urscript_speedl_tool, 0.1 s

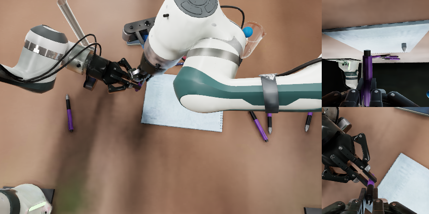R -48 574 298, -29 95 10, 86 22 46, 14. L -77 640 307, 91 31 -29, 30 0 95, 14. Camera 748, 0 94 33, 100 0 0

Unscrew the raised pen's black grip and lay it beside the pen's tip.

speedl(in_tool([0.000, 0.002, -0.012, 0.00, 0.02, -1.82]), a=5) # right
rq_move(254) # right
speedl(in_tool([0.000, 0.000, 0.000, 0.00, 0.00, 0.00]), a=5) # left
rq_move(255) # left
